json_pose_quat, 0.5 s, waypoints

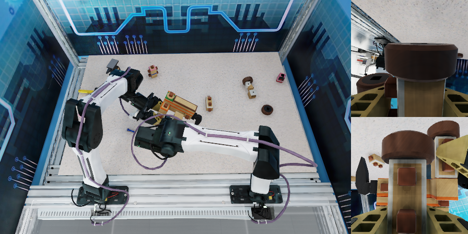R 215 11 224, 78 -9 -62, 34 89 30, 31. L 277 65 160, -33 -77 -54, 94 -29 -16, 42. Camera -165 -2 933, 49 1 -87, -1 -100 -2
{"right": {"position": [0.215, 0.011, 0.224], "rotation": [0.433, 0.225, 0.871, 0.059], "gripper": 0.031}, "left": {"position": [0.277, 0.065, 0.160], "rotation": [0.225, 0.683, 0.550, -0.424], "gripper": 0.042}}

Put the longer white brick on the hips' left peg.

{"right": {"position": [0.217, -0.008, 0.173], "rotation": [0.437, 0.229, 0.868, 0.058], "gripper": 0.018}, "left": {"position": [0.276, 0.065, 0.160], "gripper": 0.029}}
